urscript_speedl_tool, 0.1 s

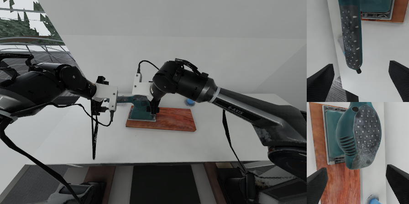R -3 304 300, -19 86 47, 5 -47 88, 92. L -222 299 295, 0 86 51, 1 51 -86, 84. Camera 526, 1 73 68, 100 -2 0

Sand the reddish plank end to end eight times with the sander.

speedl(in_tool([-0.002, 0.022, 0.079, -0.15, -0.24, -0.01]), a=5) # right
rq_move(0) # right
speedl(in_tool([0.008, -0.003, 0.084, 0.28, 0.02, -0.01]), a=5) # left
rq_move(55) # left
